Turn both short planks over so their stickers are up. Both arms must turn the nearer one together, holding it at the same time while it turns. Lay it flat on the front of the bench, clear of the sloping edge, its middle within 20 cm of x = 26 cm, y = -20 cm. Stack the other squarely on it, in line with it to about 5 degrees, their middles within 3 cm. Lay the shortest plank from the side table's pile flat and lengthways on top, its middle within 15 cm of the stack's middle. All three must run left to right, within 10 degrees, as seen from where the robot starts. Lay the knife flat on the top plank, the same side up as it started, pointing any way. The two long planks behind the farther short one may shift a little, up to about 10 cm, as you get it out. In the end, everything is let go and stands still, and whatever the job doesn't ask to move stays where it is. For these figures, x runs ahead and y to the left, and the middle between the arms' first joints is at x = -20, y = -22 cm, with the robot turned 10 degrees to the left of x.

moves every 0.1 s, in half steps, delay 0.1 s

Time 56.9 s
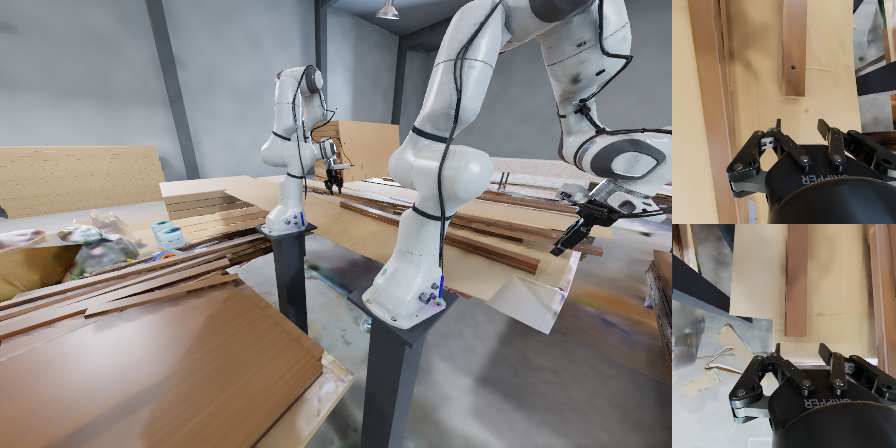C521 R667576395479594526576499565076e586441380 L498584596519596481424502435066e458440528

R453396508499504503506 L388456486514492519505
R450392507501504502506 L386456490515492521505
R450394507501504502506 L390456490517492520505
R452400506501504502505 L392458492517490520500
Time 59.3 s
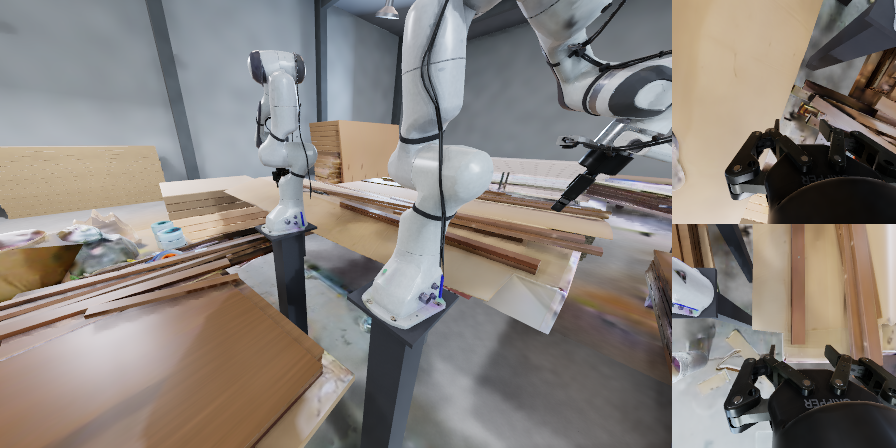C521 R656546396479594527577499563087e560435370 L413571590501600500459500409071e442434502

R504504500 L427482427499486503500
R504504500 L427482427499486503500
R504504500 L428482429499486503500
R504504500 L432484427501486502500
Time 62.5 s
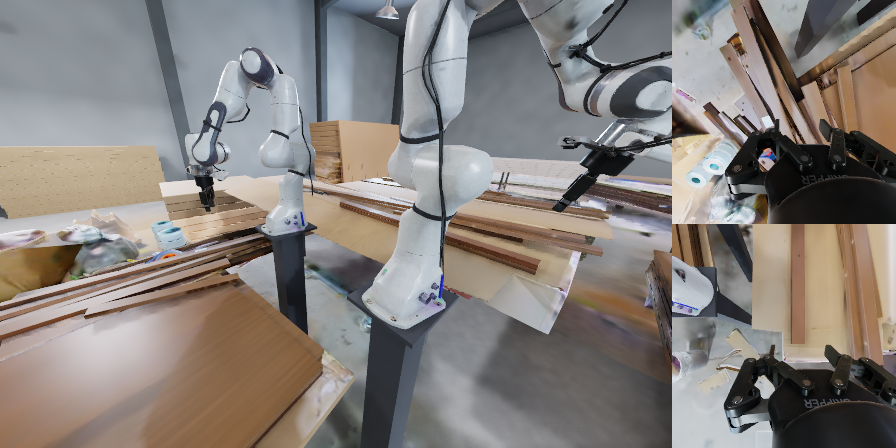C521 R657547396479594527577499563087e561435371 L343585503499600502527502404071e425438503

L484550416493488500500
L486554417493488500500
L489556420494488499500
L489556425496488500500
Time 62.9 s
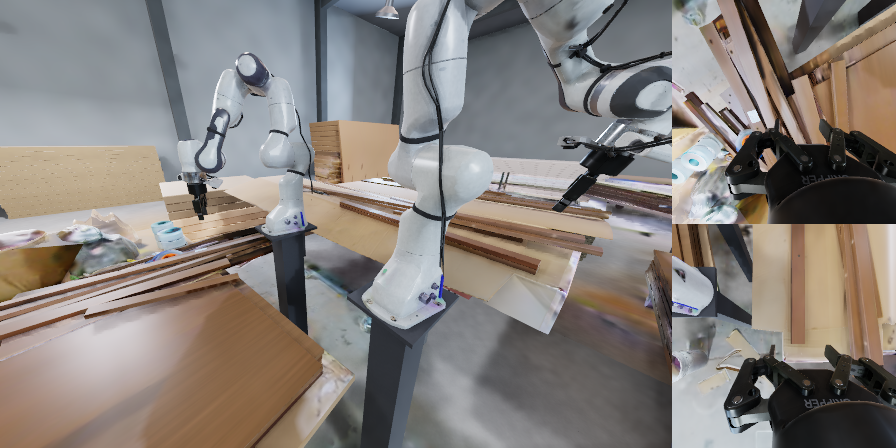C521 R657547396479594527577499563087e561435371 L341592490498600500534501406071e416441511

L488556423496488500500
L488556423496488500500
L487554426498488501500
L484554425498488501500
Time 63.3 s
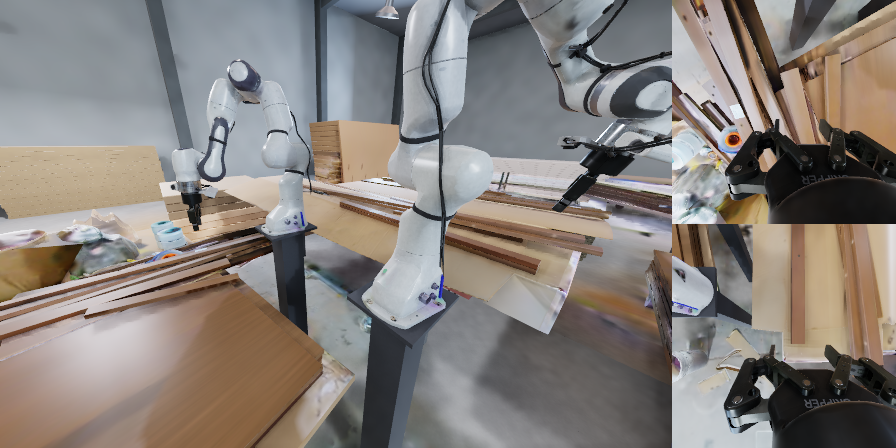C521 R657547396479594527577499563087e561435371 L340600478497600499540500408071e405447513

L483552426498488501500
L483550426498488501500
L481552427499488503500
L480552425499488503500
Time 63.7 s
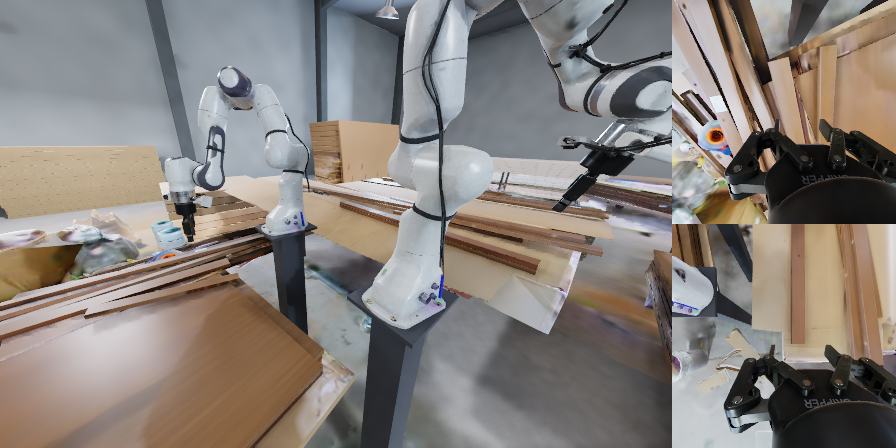C521 R657547396479594527577499563087e561435371 L338608466497600498546500411071e395454510

L481552427498490504500
L478554426498490504500
L477554428499492503500
L476554430499492503500
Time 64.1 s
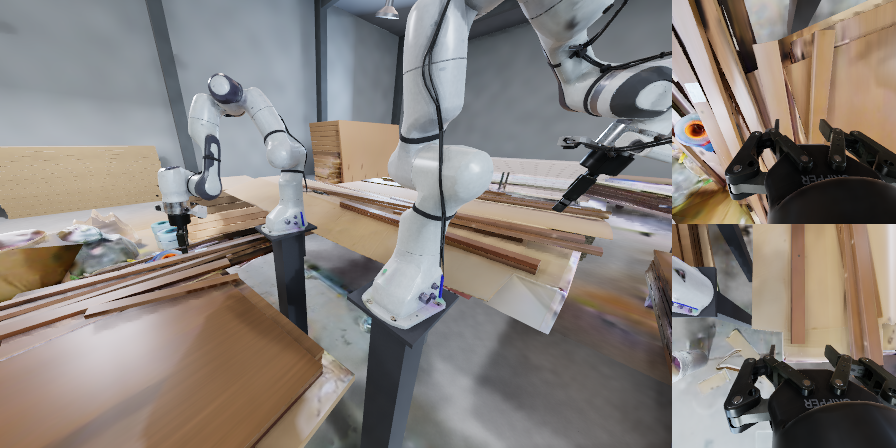C521 R657547396479594527577499563087e561435371 L337617455496600497551500414071e387461504

L473556430
L473556432
L472554440
L474540455
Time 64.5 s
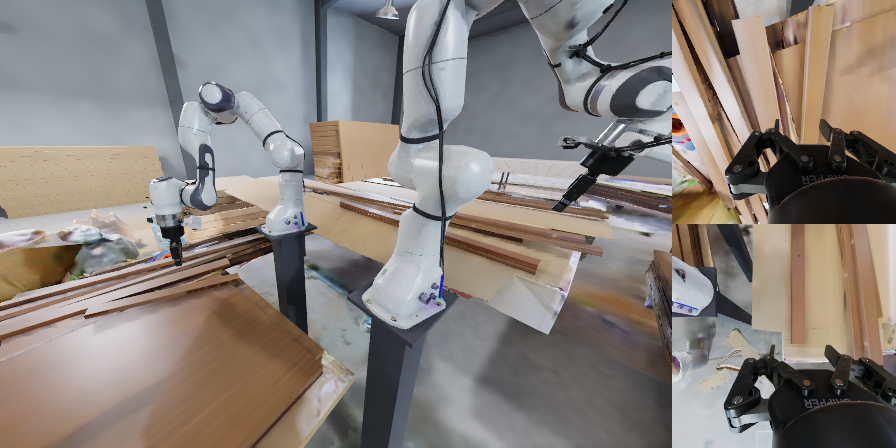C521 R657547396479594527577499563087e561435371 L335626444496600497553500415071e381469497

L476534465
L477528474
L479524478
L481518481
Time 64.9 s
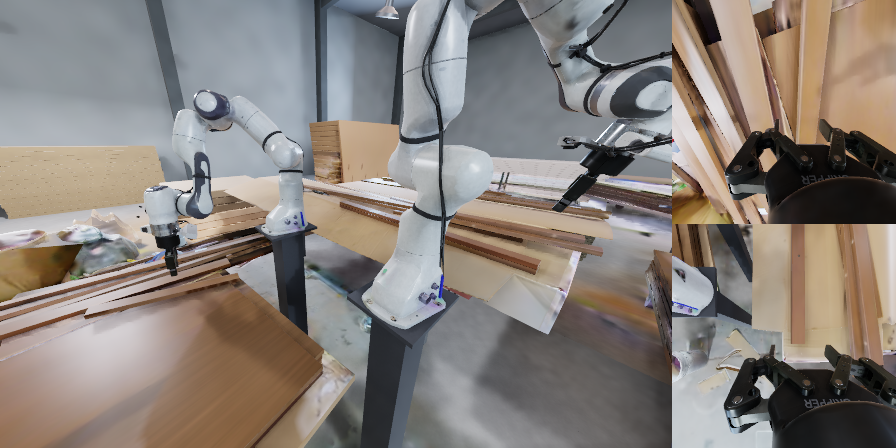C521 R657547396479594527577499563087e561435371 L333632439496600497553500415071e377476493

L484514482
L483510484
L485508488
L485508491
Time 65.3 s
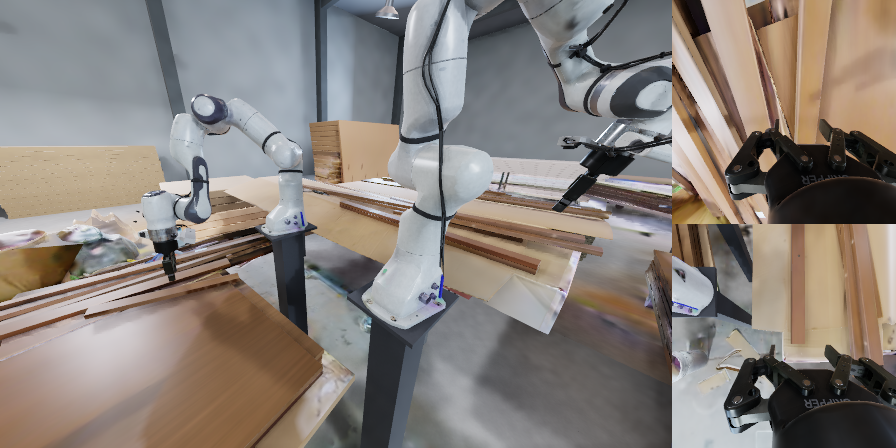C521 R657547396479594527577499563087e561435371 L332635437496600497553500415071e375479491

L486510492
L487506494
L490502495
L490496495
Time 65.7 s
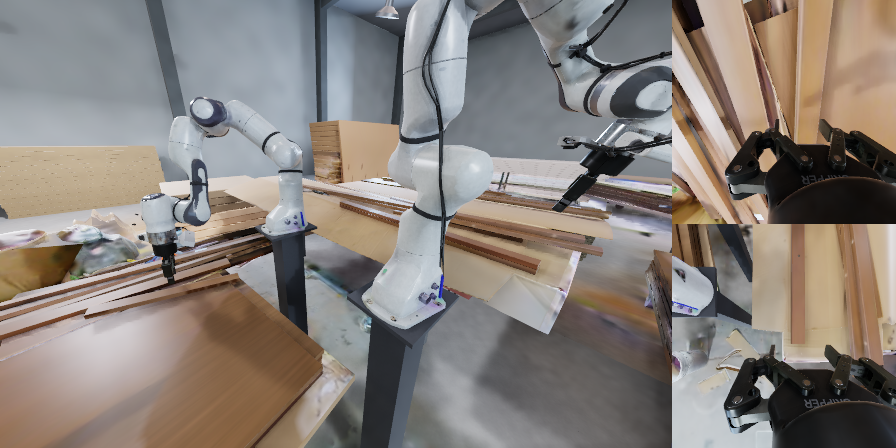C521 R657547396479594527577499563087e561435371 L332638436496600497553500415071e374481490

L489492497
L489490497
L490490499
L493490500
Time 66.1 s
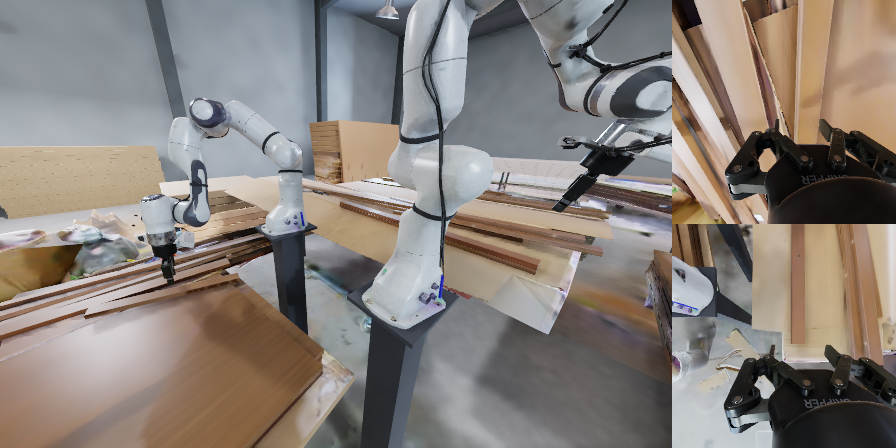C521 R657547396479594527577499563087e561435371 L331638435495600497553500415071e374482490

L496492500
L498492501
L499494503
L500494504
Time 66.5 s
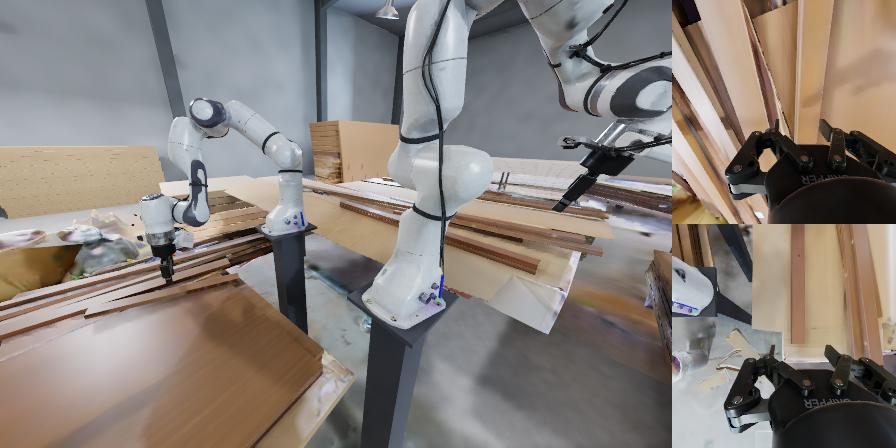C521 R657547396479594527577499563087e561435371 L331637435495600497553500415071e374482490

L500494504
L500494504
L500494504
L501494502
L502494503
L502494503
L504496502
L505498504
L507498503
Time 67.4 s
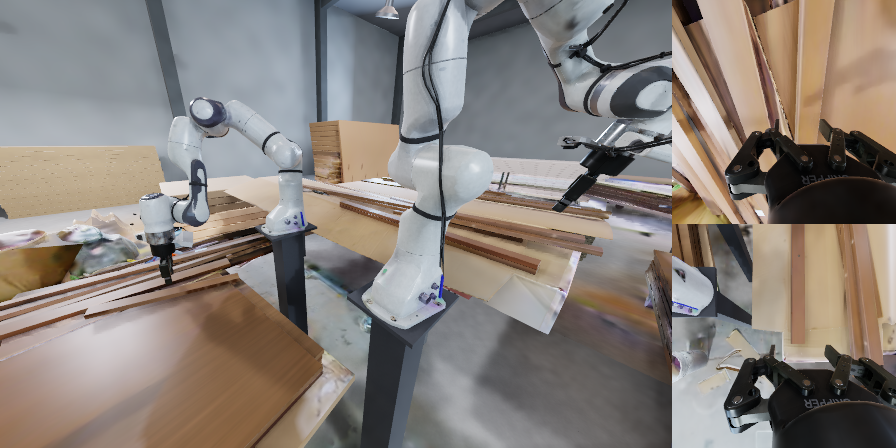C521 R657547396479594527577499563087e561435371 L330637435494600497553500415071e374481490

L507500503
L507498503
L504498502
hold
hold
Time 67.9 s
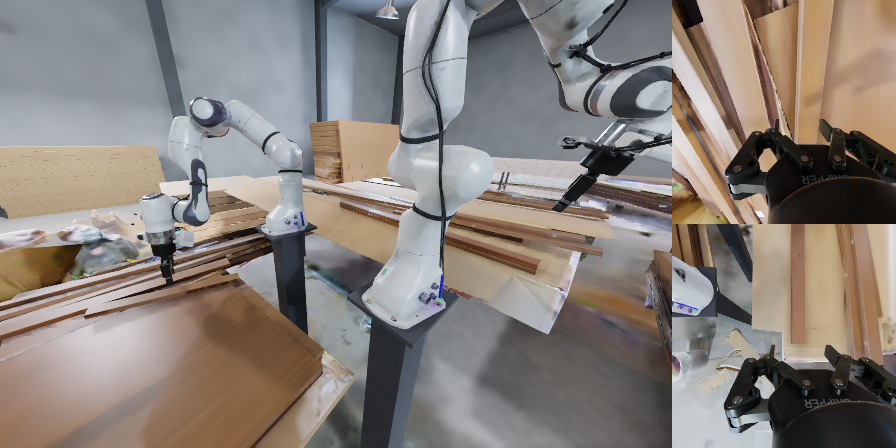C521 R657547396479594527577499563087e561435371 L331637435495600497553500415071e374481490

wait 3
L505502490
L509502480499498498500
L517504466499496498506
L523506453499496498506
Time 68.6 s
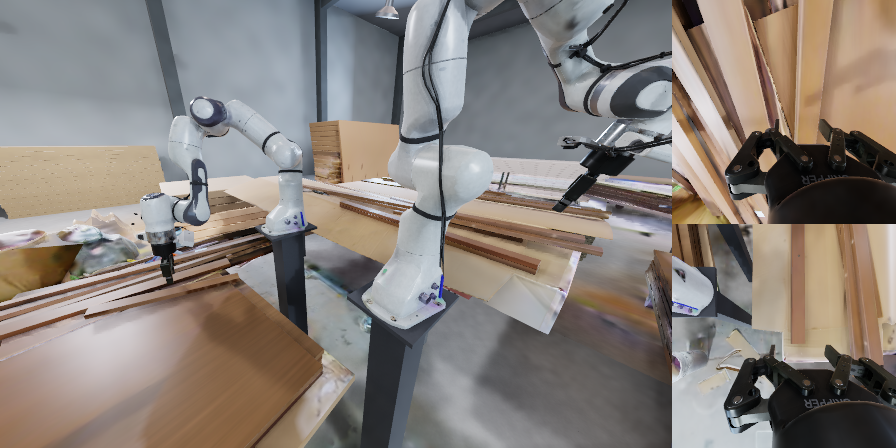C521 R657547396479594527577499563087e561435371 L331636435495600497553500415071e374481490

L519514458500496500505
L513524468
L506532480
L498538489
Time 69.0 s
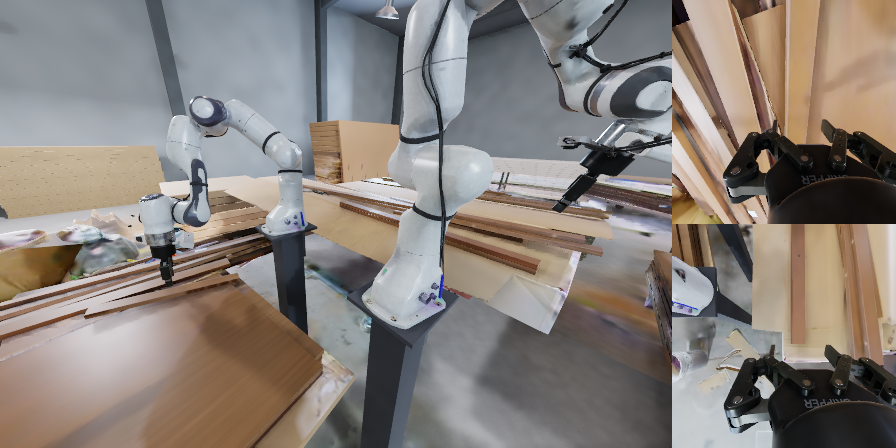C521 R657547396479594527577499563087e561435371 L334636430495600496554500416077e375481487

L495544491e482544497
L493550488e478550499
L489554486
L486558485
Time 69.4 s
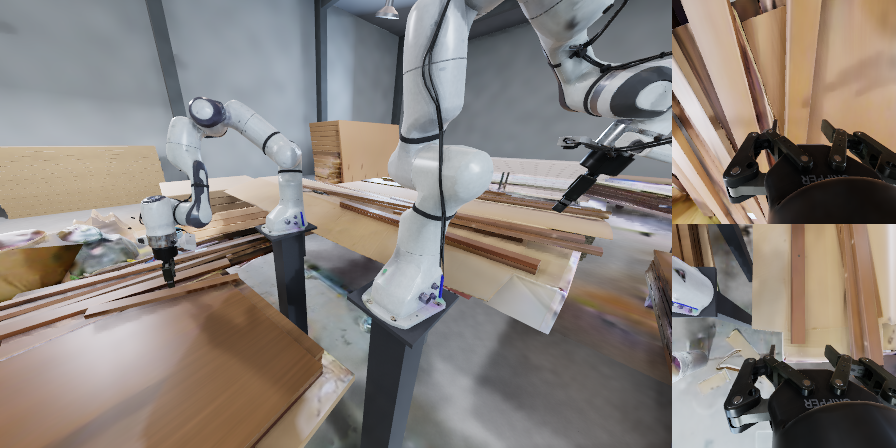C521 R657547396479594527577499563087e561435371 L336639431495600497555501416077e374482487

L483558484
L483558484
L485552483
L487548482
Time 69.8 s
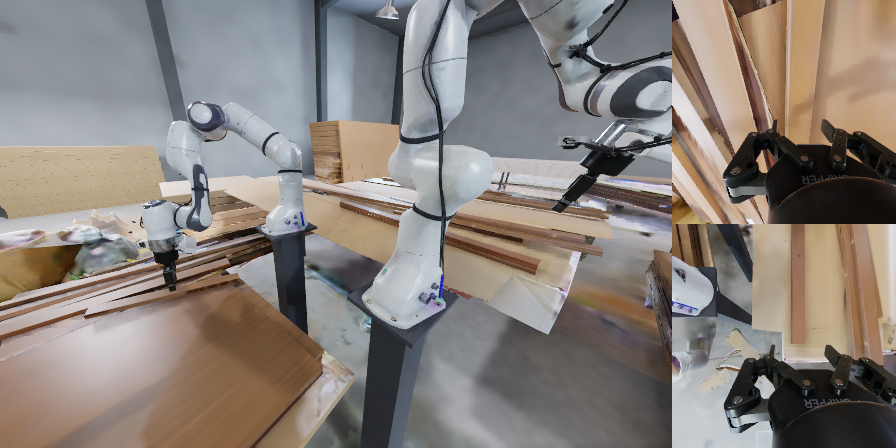C521 R657547396479594527577499563087e561435371 L335643431495600498555501416077e373486487

L487548482
L486548481e483554499
L486544481e482550502
L488542481
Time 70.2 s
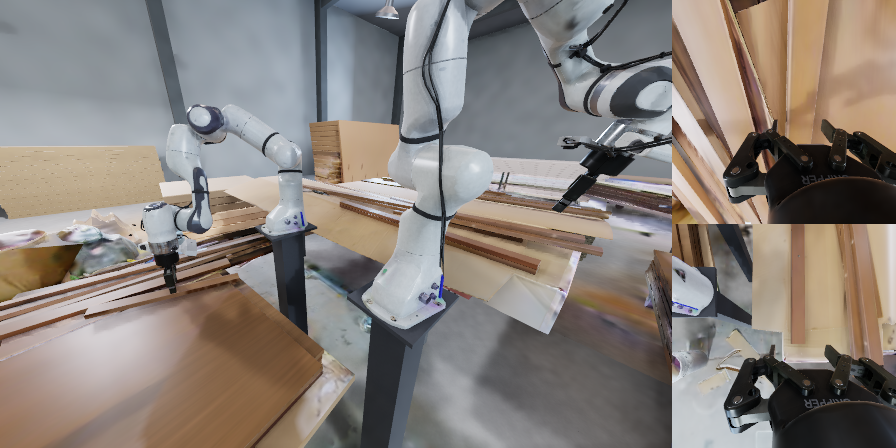C521 R657547396479594527577499563087e561435371 L335645431495600498555501416077e372488486

L490542483
L490536483
L490532483
L489530486
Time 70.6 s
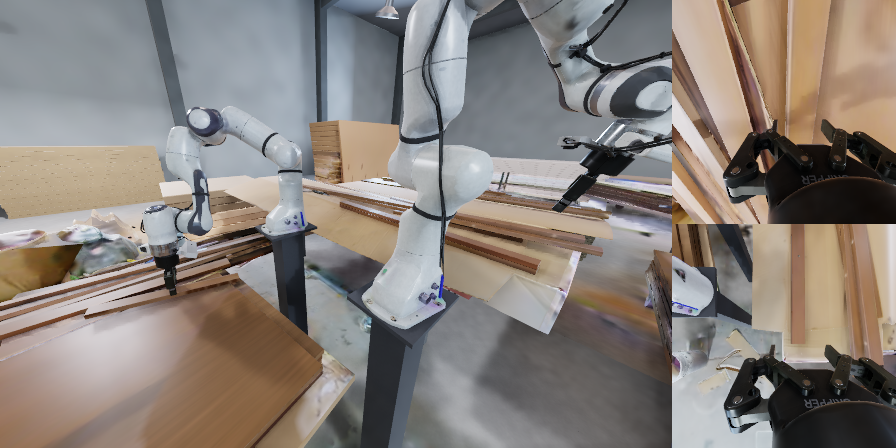C521 R657547396479594527577499563087e561435371 L335647431495600497555501416077e371490486

L491528485
L491528485
L493528485
L495522489
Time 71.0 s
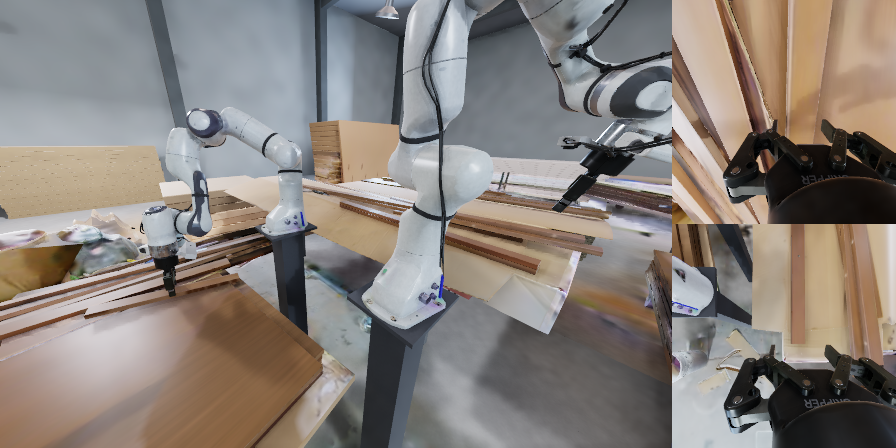C521 R657547396479594527577499563087e561435371 L334649430494600497555500416077e371492486

L498514492
L498504497
L498496501
L500492504
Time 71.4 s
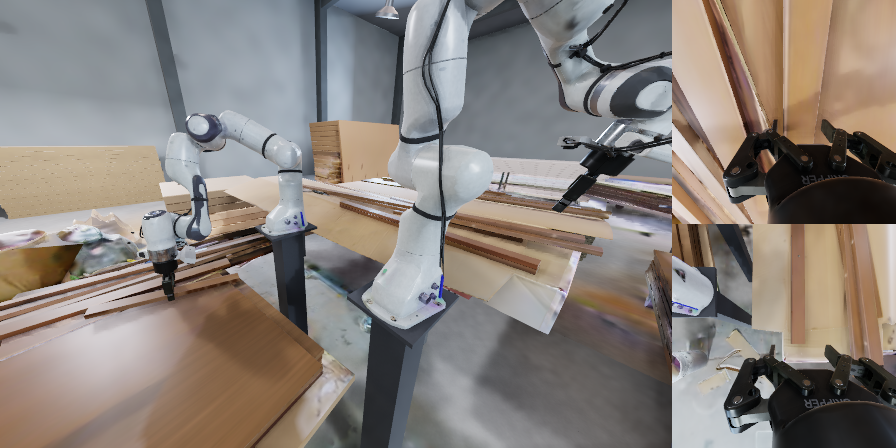C521 R657547396479594527577499563087e561435371 L333651428495600496554499416077e370495486

L501490506
L503492505
L503492505
L503492505
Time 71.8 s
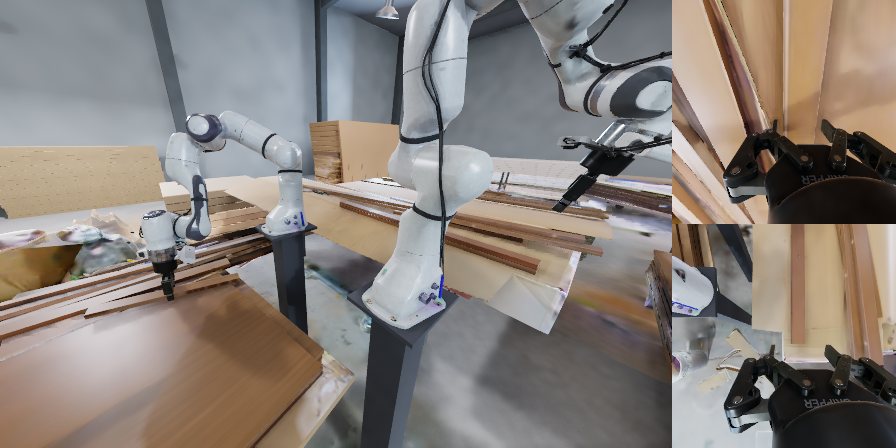C521 R657547396479594527577499563087e561435371 L333651428495600496554499416077e370495487

L503492505
L503492505
L503492505
L503492505502498499460
L505494504502498499460
L505494504502498499460
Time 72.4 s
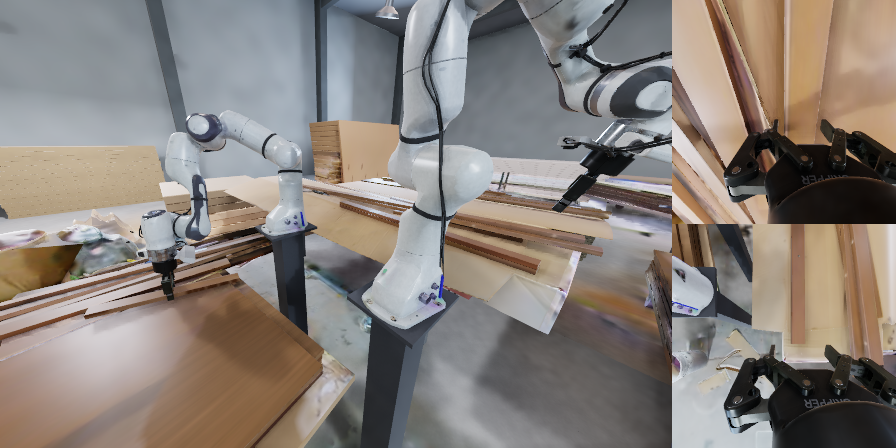C521 R657547396479594527577499563087e561435371 L333651429495600496555500416057e370495487

L506496501499500498463
L503498501499500498468
L499498498499500498467
L499498498500500500467
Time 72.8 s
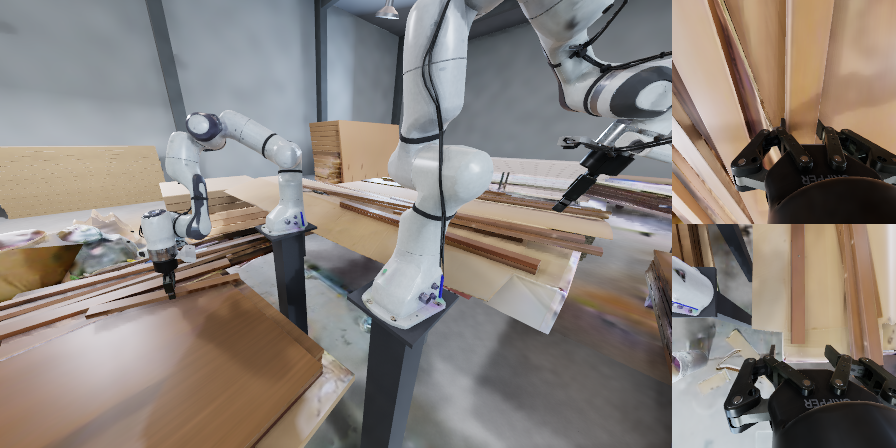C521 R657547396479594527577499563087e561435371 L334651429495600497555500416053e370494487

L498498497
L500498496
L500498496
L498498497
L499488498
L499480498
L501456502
L504436502
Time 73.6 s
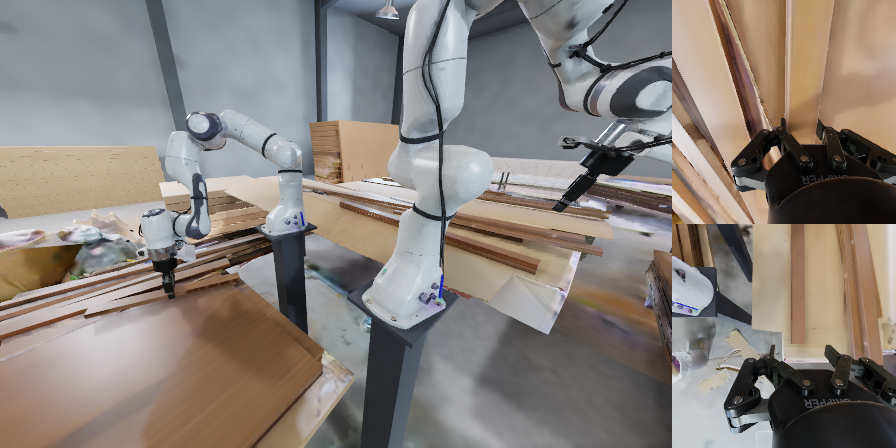C521 R657547396479594527577499563087e561435371 L333649429495600496555500417053e370493487

L502418515
L501406528
L490400553502500496490
L483398572503500493490
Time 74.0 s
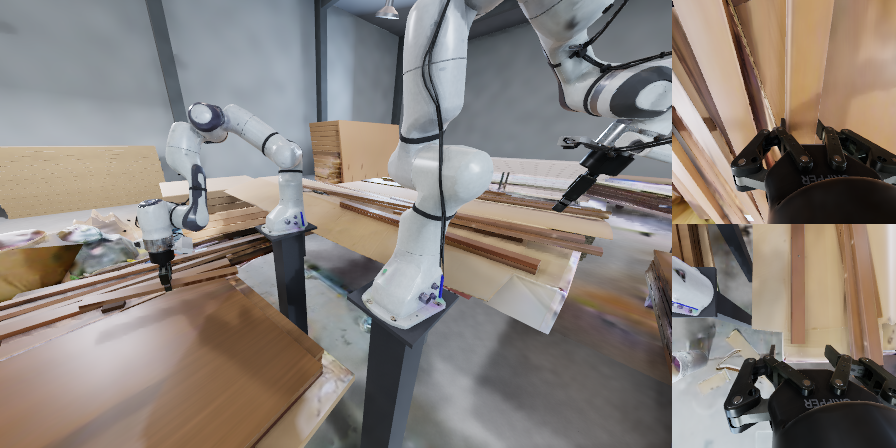C521 R657547396479594527577499563087e561435371 L333639429495600497555500416053e373485491

L475396588505500492490
L470396593503502493490
L477400596503502493490
L487404597
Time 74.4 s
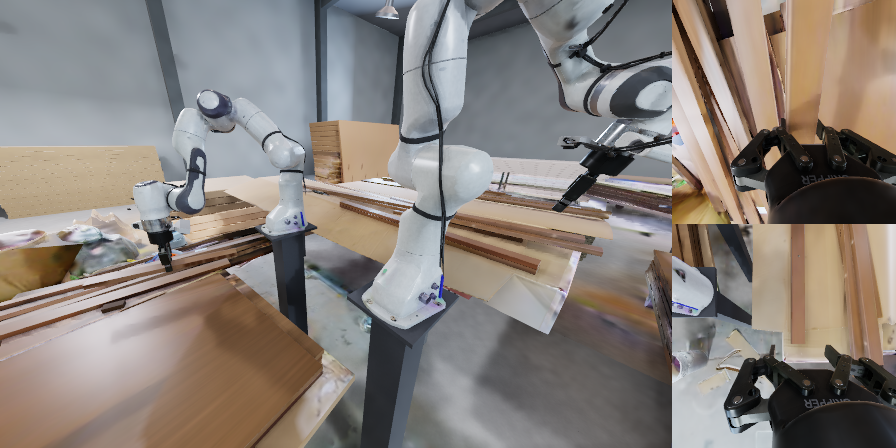C521 R657547396479594527577499563087e561435371 L329624442499600499555500417053e378473502

L502408599
L513410602
L520412605
L522410608
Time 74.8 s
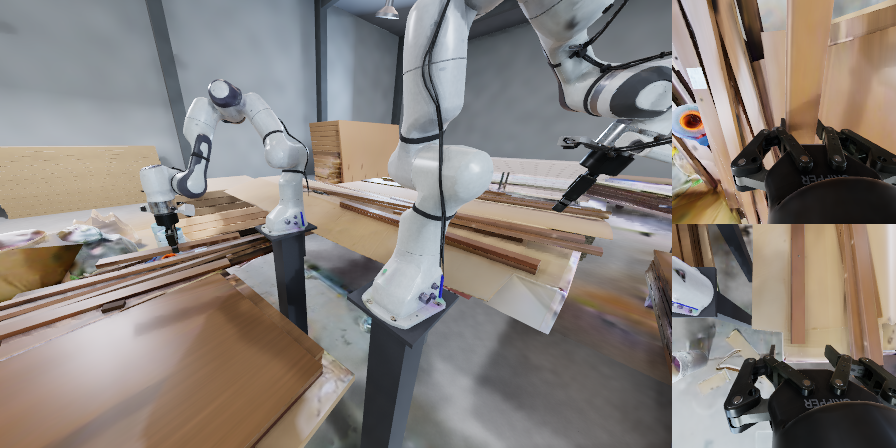C521 R657547396479594527577499563087e561435371 L330611459502600500555499417053e388462513

L520408610
L516406610
L512408608
L508408605501502506490
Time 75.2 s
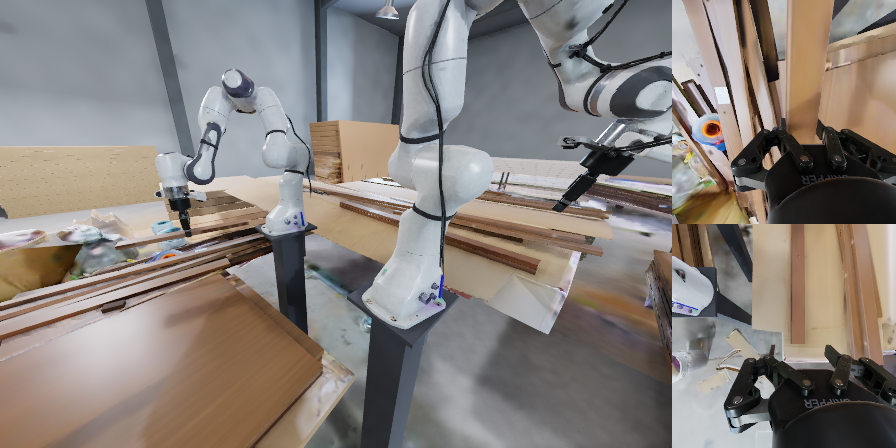C521 R657547396479594527577499563087e561435371 L336600476504600499555497416053e401451519

L501422582502500508490
L491436562504500510490
L482454532504500510490
L473466510502502508490
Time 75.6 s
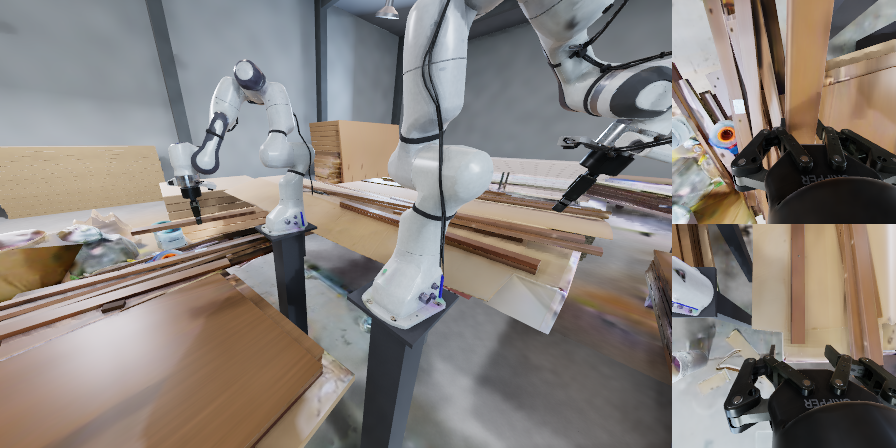C521 R657547396479594527577499563087e561435371 L340592488504600500555498417053e412444519

L465472496501502509490
L458474493498502508490
L456474494498502508490
L455474495499502510490
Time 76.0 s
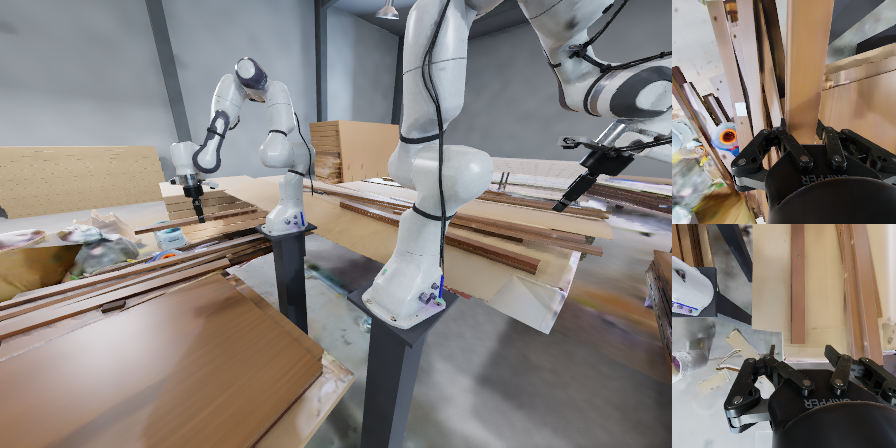C521 R657547396479594527577499563087e561435371 L341592488504600500555498416053e414443517

L456476497499500510490
L464480499500500507490
L477488497
L490496499
